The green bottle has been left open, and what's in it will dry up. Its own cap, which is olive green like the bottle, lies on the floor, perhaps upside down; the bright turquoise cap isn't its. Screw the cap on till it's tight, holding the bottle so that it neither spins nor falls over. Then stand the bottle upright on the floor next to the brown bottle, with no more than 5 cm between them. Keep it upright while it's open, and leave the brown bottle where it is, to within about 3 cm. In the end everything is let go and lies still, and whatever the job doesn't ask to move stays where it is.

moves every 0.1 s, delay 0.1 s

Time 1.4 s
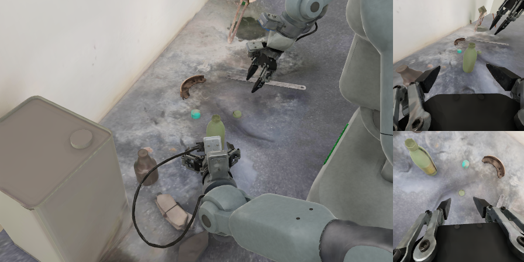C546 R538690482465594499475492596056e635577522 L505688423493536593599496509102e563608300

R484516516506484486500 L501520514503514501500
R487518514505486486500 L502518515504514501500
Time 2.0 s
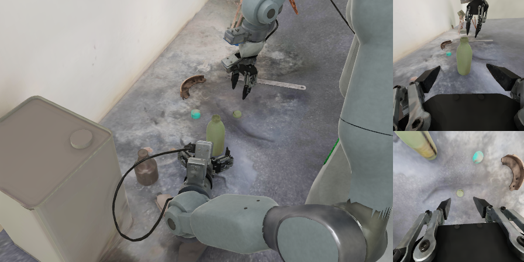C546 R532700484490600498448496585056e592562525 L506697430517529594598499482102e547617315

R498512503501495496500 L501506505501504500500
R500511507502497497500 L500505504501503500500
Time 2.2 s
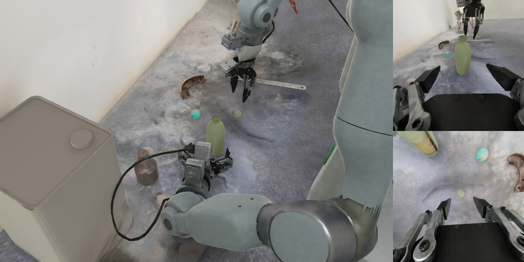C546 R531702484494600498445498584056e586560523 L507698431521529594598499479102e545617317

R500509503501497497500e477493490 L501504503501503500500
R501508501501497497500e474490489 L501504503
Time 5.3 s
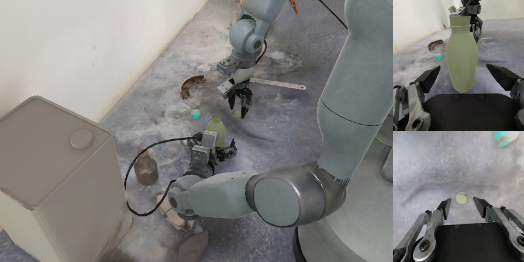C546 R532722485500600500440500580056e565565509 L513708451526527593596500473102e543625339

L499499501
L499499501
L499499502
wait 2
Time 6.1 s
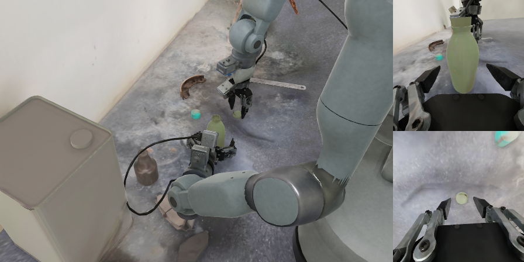C546 R532722485500600499440500580056e565565509 L513708451526527593596500473102e542625339

R500501500500500500460 L500499500500501500460
R500500499500500500460 L500500500500500500460
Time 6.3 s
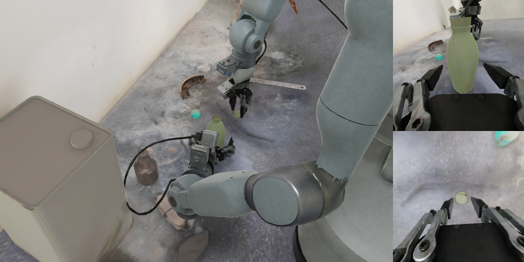C546 R532722485500600499440500580037e566565509 L513708451526527593596500473082e542625339

R500500499500500500471 L500500499500500500460
R500485499500498500471 L500500499500500500460
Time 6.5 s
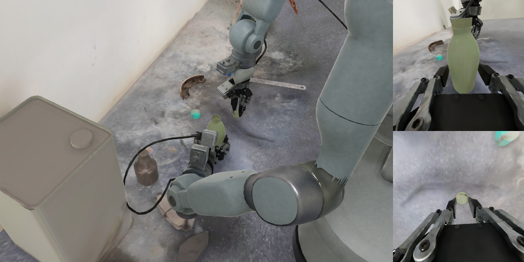C546 R532722485500600499440500580029e565565509 L512708452526527593596500473058e542625339

R499470500500497500471 L501500499500500500460
R498467502501497500490 L501500499500500500460
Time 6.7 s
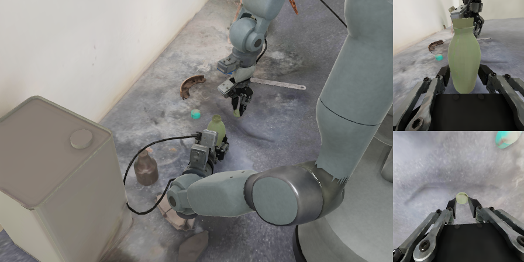C546 R532719484500600499438501579029e565562509 L512708452526527593596500473054e542625339

R498467498501495500490 L500500499500500500460
R498465493500493500490
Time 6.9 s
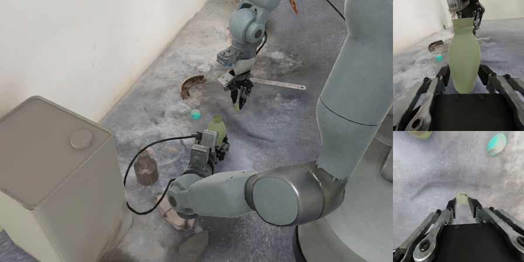C546 R532712485500600500436500577029e565556511 L513708451526527593596500473054e542625339

R496468493500494500490
R494472489500492500490
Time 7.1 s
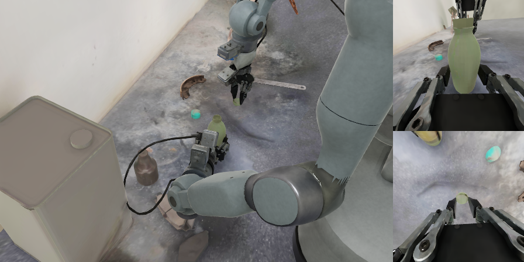C546 R531705483500600500433500574029e565550512 L513708451526527593596500473054e542625339

R492472482500490500490e486473490
R491475481500491500490e485475488
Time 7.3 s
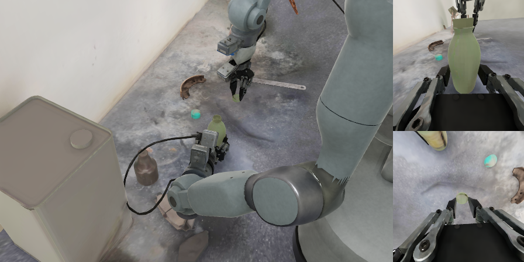C546 R530700481500600500428500570029e564545511 L513708451526527593596500473054e542625339

R489479479500491500490
R488482476500490500490
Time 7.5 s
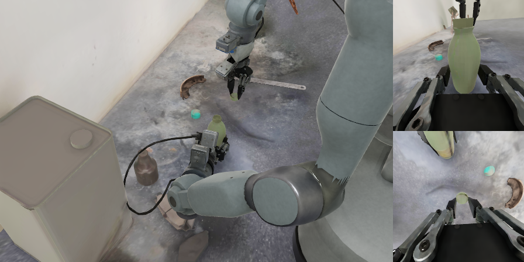C546 R528695476500600500424500565029e560541508 L513708451526527593596500473054e542625339

R487484474500491500490
R486485474500491500490
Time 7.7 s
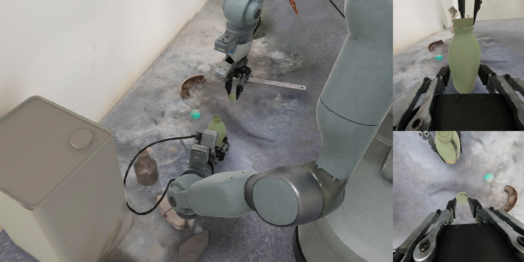C546 R525692471500600500420500560029e558538506 L513708451526527593596500473054e542625339

R485485472500490500490
R485487473500491500490
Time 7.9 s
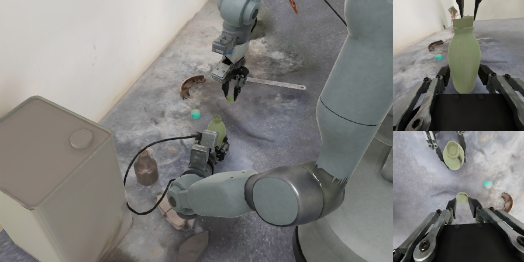C546 R523689466500600500416500554029e555536502 L513708451526527593596500473054e542625339

R486486474500491500490 Le495498498
R486486475500491500490e492496489 Le495498497
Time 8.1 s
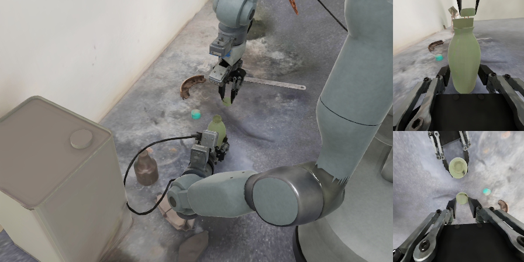C546 R520686460501600500412501548029e552535499 L513708451526527593596500473054e542624339

R485486476500492501490e494497491
R490492484499496501490
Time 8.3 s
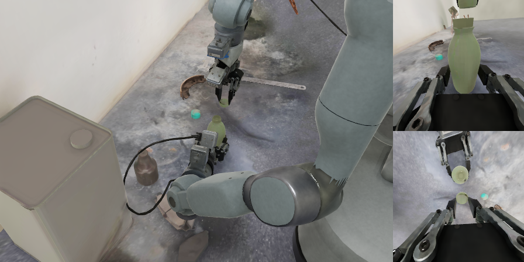C546 R518684456501600500409500542029e550534496 L512708451526527593596500473054e541624338

R493493488500496500490
R493492489500496500490
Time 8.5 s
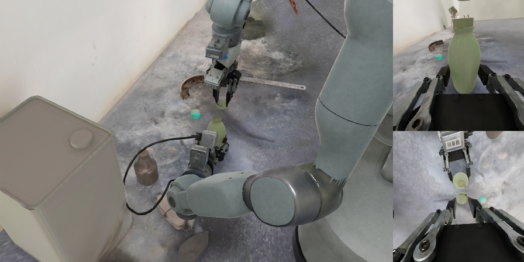C546 R516682453500600500408500540029e549533495 L512708451526527593596500473054e541624338

R491491488500496500490
R493492492500497500490
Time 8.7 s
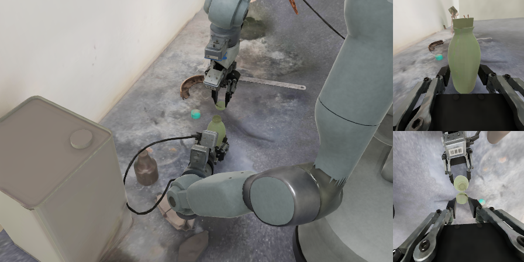C546 R515681450501600499407501537029e548532493 L512708451526527593596500473054e541624338

R494494493500497501490e500500500
R495495494e501502502
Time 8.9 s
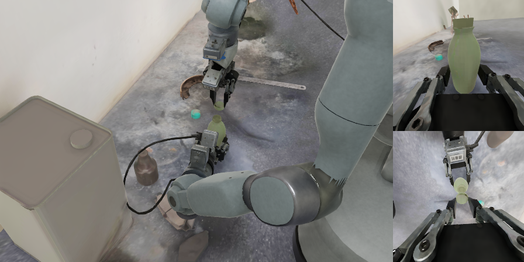C546 R514679449500600500406501534029e547532492 L513708451526527593596500473054e541624338

R498496493500499500490
R498496494500498500490
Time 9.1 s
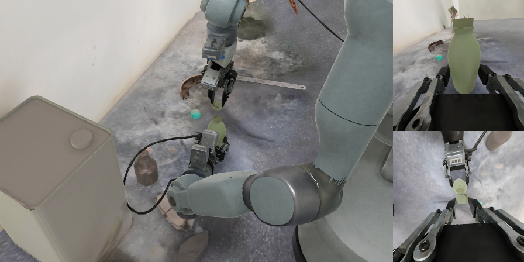C546 R513679448500600500406500533029e548532492 L513708451526527593596500473054e541624338

R497495494
R497496495500498500490
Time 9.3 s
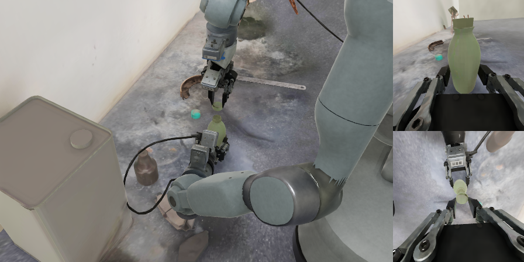C546 R513678446500600500405500532029e547531492 L513708451526527593596500473054e541624338

R498498497
R498499499
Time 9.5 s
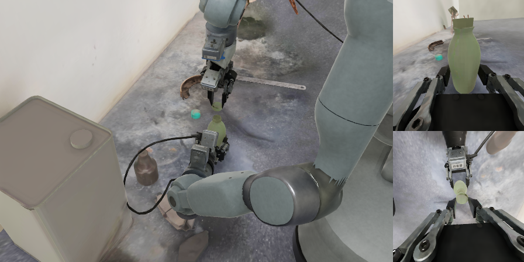C546 R513677445500600500405500531029e547531491 L513708451526527593596500473054e541624338

R498499500
hold
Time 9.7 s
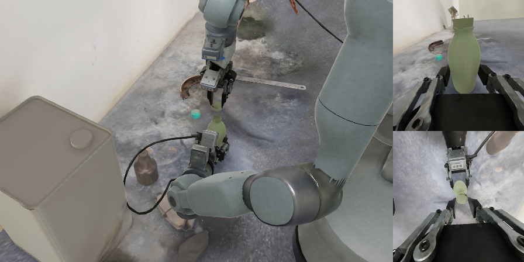C546 R512677445500600500405500531029e547531491 L513708451526527593596500473054e541624338

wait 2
R500499501500485500490
R500499501500470500490
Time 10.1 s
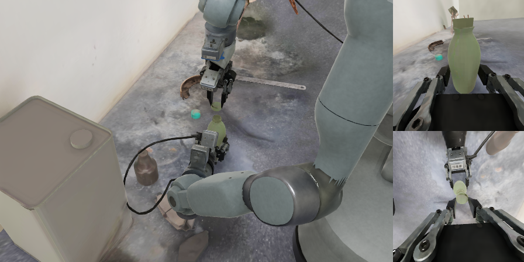C546 R512677446500600500403500526029e547531491 L513708451526527593596500473054e541624338

R500500500500467500490
R500500500500467500490
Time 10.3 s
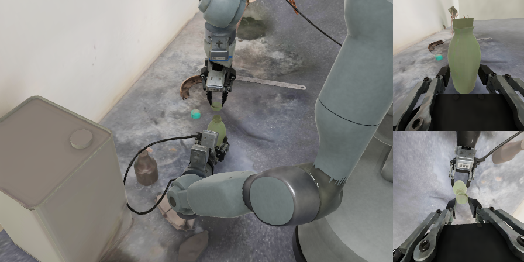C546 R512677446500600500400500502029e547531491 L513708451526527593596500473054e541624338

R501506499499481499490e504514508
R501511500499496499490e506522512
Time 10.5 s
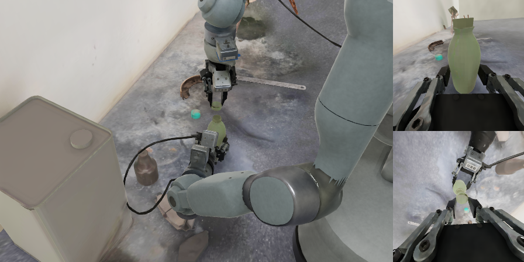C546 R512677446500600500402500480029e547532492 L513708451526527593596500473054e541624338

R501513499
R501508498
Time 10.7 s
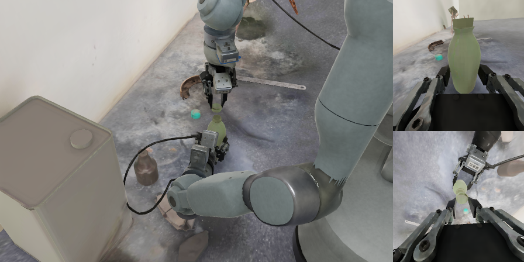C546 R512680446501600500402501479029e548536494 L513708451526527593596500473054e541624338

R500506499e506516509
R499506500e508520511
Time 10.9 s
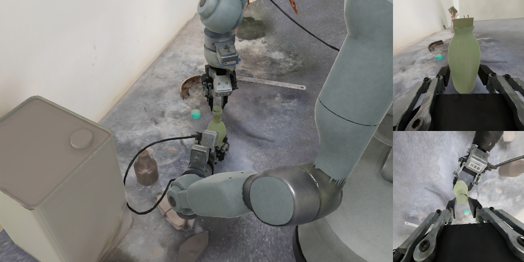C546 R512681446501600500402501479029e548538495 L513708451526527593596500473054e541624338

R501508498
R500508498
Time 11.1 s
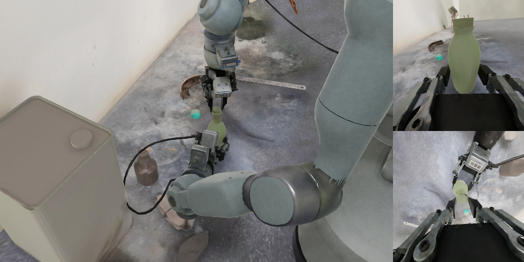C546 R512683446501600500402501479029e550542496 L513708451526527593596500473054e541624338

R499508500
R499506500e507516507
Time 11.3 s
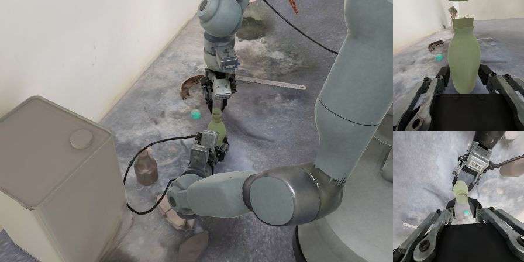C546 R512684446501600500402501479029e550544497 L513708451526527593596500473054e541624338

R500503500e507513508
R502501498
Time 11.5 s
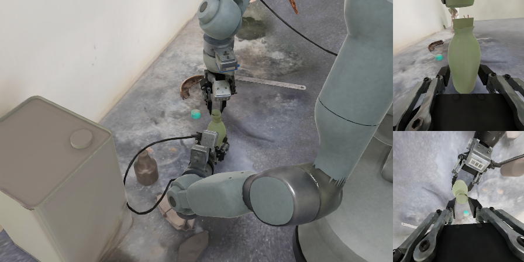C546 R512685447500600500402500479029e551546498 L513708451526527593596500473054e541624338

hold
hold
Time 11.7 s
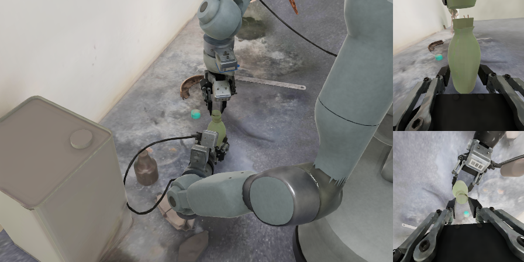C546 R512685446501600500402500479029e551547498 L513708451526527593596500473054e541624338

hold
R502503501
R503506502
R502505502
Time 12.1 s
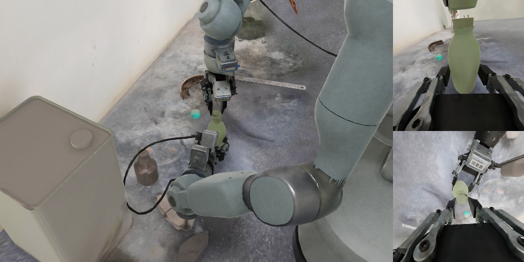C546 R513686446501600499402500479029e552547498 L513708451526527593596500473054e541624338

R501505502e506513505
R499505501e507515506
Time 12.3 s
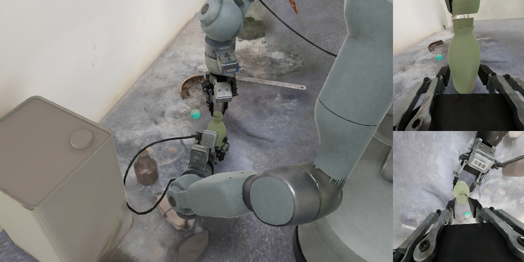C546 R513687447501600500402500479029e552549499 L513708451526527593596500473054e541624338

R501506499
R500506500
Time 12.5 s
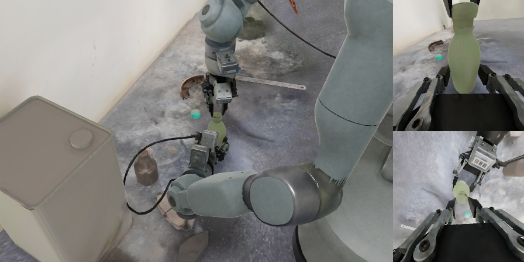C546 R513688446501600499402500479029e553551500 L513708451526527593596500473054e541624338

R500504501501513500490
R500502500501526500490e516525512
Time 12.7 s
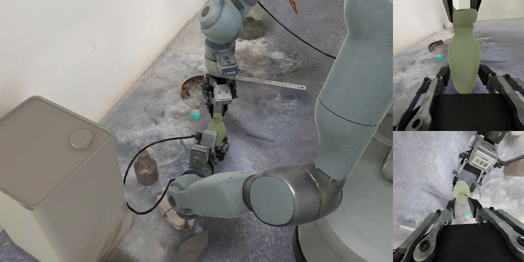C546 R513689446501600500401501483029e554553500 L513708451526527593596500473054e541624338

R500501500500531500490e505506504
R500502499499532501490
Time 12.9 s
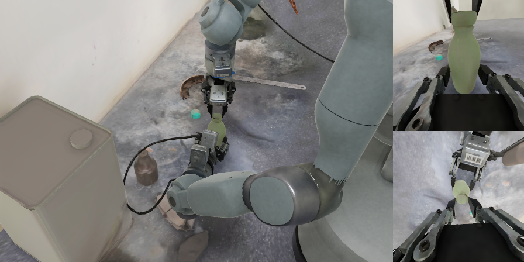C546 R513689446501600500400501505029e555556501 L513708451526527593596500473054e541624338

R500500502501529500490
R500500503501530500490
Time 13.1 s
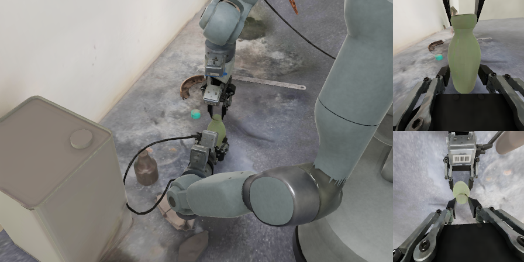C546 R513689446501600499404501528029e553552499 L513708451526527593596500473054e541624338

R500500503501530500490
R500500503501529500490e494491492
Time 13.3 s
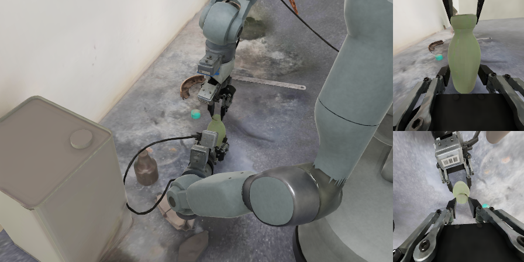C546 R513689445501600498413501550029e550547496 L512708451526527593596500473054e541624338

R499500502501529500490e498498498
R499500502501529501490
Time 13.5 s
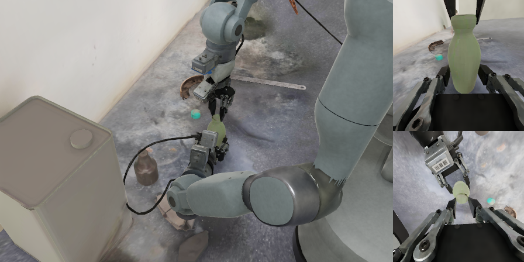C546 R513689446501600499427501568029e549546495 L512708451526527593596500473054e541624338

R499500501501530501490
R499500500500531500490
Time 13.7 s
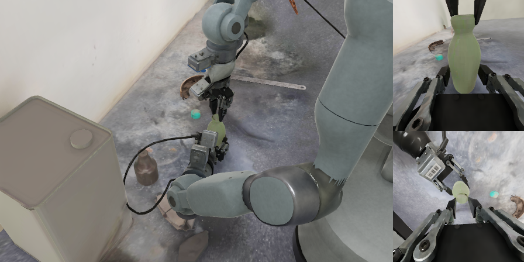C546 R513689446500600499444501583029e550548497 L512708451526527593596500473054e541624338

R499500500500530500490e507511507
R499500500500530500490e508511507
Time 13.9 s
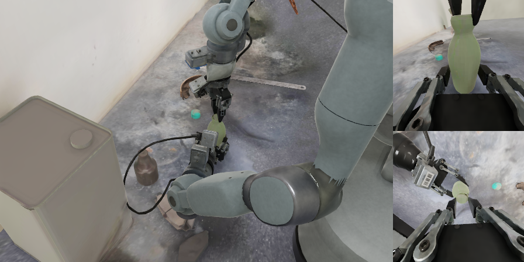C546 R513689446500600499464501593029e552551499 L513708451526527593596500473054e541624338

R498500500500530501490
R498500500500531501490
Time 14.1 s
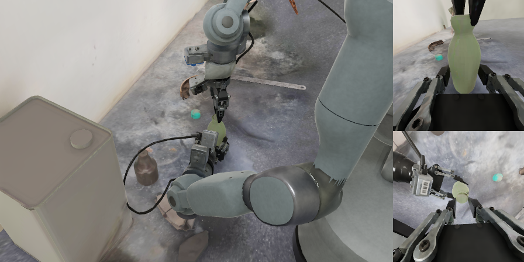C546 R513689445501600500485501599029e554553500 L513708451526527593596500473054e541624338

R498500501500518501490
R497500501500505501490e507510505
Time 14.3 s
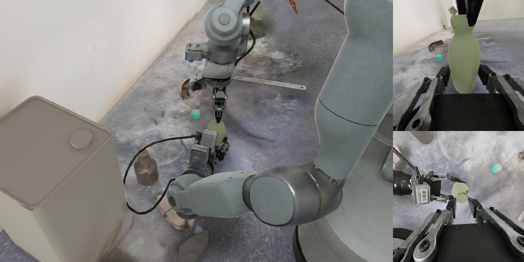C546 R513689445500600499504501600029e556556502 L513708451526527593596500473054e541624338

R497500502e505508503
R497500501
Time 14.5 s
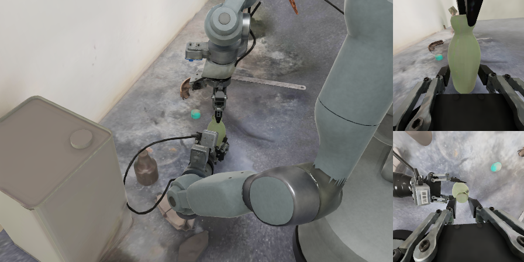C546 R513689445500600499506501600029e557557502 L513708451526527593596500473054e541624338

R497500502
R497500502
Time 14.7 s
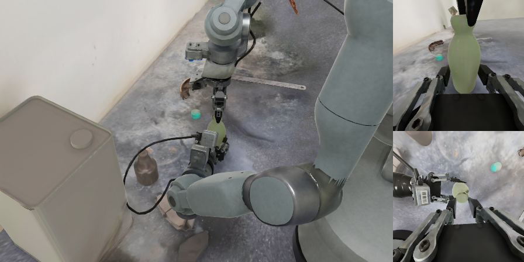C546 R513689445500600499506501600029e557558503 L512708451526527593596500473054e541624338

R497500502
R498500502
R498500502
R498500502
R498500502
R498500502
R498500502
R498500502501500500527
R498500502501500500527
R498500501500500500523
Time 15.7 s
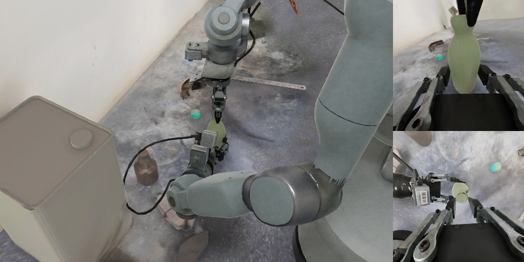C546 R512689446500600500507500600040e557558503 L512708451526527593596500473054e541624338

R503499498499499499508
R503499498
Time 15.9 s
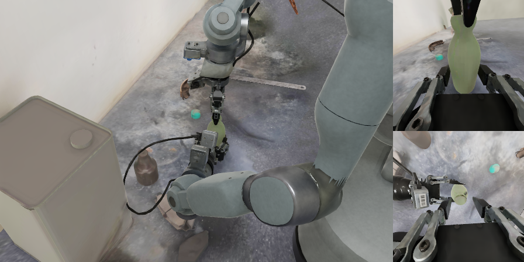C546 R511689446499600500507500600054e557558503 L512708451526527593596500473054e541624338

R502500499
hold
